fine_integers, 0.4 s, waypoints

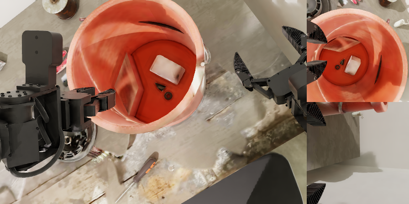R 477 -221 148, 95 15 -27, 16 -99 1, 105. L 446 122 287, 29 -14 -95, -41 -91 0, 33. Camera 284 -104 855, 19 21 -96, -30 -92 -26
47740,-22058,14814,-24251,-2033,-18370,10520,44585,12209,28686,29626,-6413,4861,3329

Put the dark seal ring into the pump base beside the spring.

47740,-22058,14814,-24251,-2033,-18370,10520,44705,4370,16740,30619,-4675,946,3470
